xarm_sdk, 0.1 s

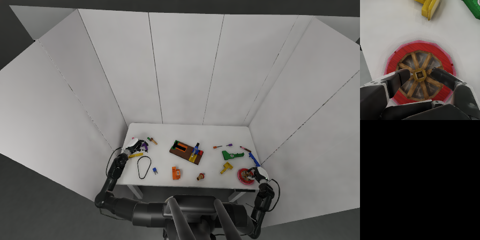R 314 -482 56, 20 46 -87, 91 -41 0, 28, tips -8 125 177, -6 175 177, -9 119 109, -35 125 113, -59 129 105. L 474 306 156, 6 -71 -70, 97 -12 20, 30, tips 8 123 181, 8 177 179, 12 121 112, 39 124 115, 64 129 106. Camera -107 55 1200, 64 -1 -77, 1 -100 1
right.set_servo_cartesian([314.1, -482.2, 55.8, -179.8, -30.0, 65.9])
right.set_gripper_position(228)
right.move_thumb(-8.2, 125.2, 176.8)
right.move_index(-6.4, 175.0, 177.3)
right.move_middle(-8.9, 118.8, 108.5)
right.move_ring(-34.5, 125.1, 113.0)
right.move_little(-58.7, 128.8, 105.4)
left.set_servo_cartesian([473.8, 305.9, 156.5, 163.8, 43.3, 71.6])
left.set_gripper_position(247)
left.move_thumb(8.0, 123.1, 180.7)
left.move_index(7.9, 176.5, 178.9)
left.move_middle(11.8, 121.4, 112.0)
left.move_ring(38.9, 124.4, 115.2)
left.move_little(64.0, 129.1, 105.8)

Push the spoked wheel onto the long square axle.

right.set_servo_cartesian([313.2, -481.6, 50.9, -179.3, -30.3, 65.7])
right.set_gripper_position(272)
right.move_thumb(-8.2, 125.3, 176.8)
right.move_index(-6.3, 174.9, 177.3)
right.move_middle(-8.9, 118.8, 108.4)
right.move_ring(-34.5, 125.1, 112.9)
left.set_servo_cartesian([473.9, 305.9, 156.5, 163.7, 43.3, 71.5])
left.set_gripper_position(275)
left.move_thumb(7.9, 123.6, 180.6)
left.move_index(7.9, 176.4, 178.8)
